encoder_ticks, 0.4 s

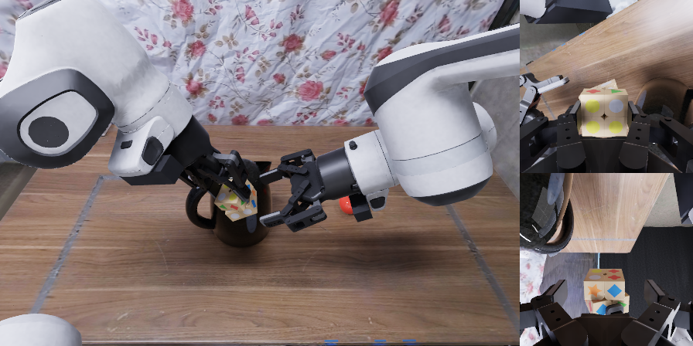R joints 31 -24 -14 -159 75 127 9, 342 22 281, 1 87 -49, -100 1 -1, 85. L joints -79 -75 63 -155 42 117 105, 342 82 300, 1 -49 -87, 38 81 -46, 46. Camera 11 42 688, 70 -2 -72, -1 -100 2
2400,1769,1893,243,2904,3496,2148,85,1147,1198,2760,287,2523,3382,3237,46

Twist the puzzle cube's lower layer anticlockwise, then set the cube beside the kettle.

2338,1710,1850,230,2790,3436,2191,85,1046,1335,2755,328,2530,3450,3094,6
